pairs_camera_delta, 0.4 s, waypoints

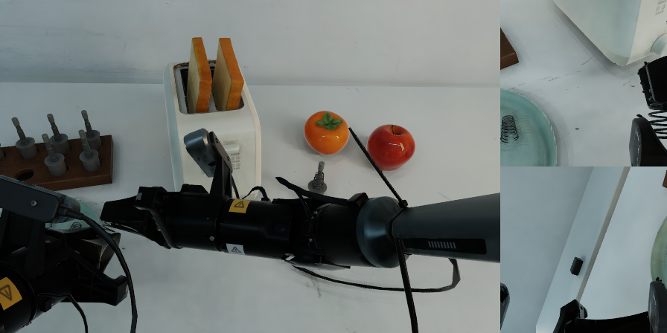R -148 53 471, -96 -5 27, 22 41 89, 14. L -163 82 460, 29 -18 94, 94 24 -24, 17. Camera 507, 2 -73 -68

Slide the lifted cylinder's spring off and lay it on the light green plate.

R: position x=+0 y=+0 z=+0 rotation rx=+0.0 ry=+0.0 rz=-0.1 grip=-2 | L: position x=+2 y=-3 z=+1 rotation rx=+0.0 ry=-0.2 rz=+0.3 grip=-9
